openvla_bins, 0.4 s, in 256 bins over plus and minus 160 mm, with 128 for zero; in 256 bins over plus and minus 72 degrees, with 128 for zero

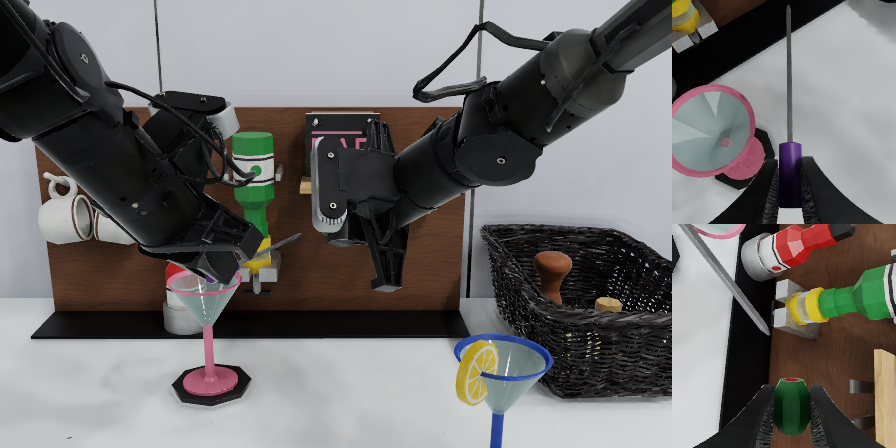R 3 4 694, -53 32 78, -4 -93 36, 20. L -100 35 582, 36 55 76, 82 20 -53, 11. Camera 355, 0 -96 -28

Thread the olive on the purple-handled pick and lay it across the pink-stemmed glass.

105 114 129 147 98 124 45 125 124 128 128 128 129 0
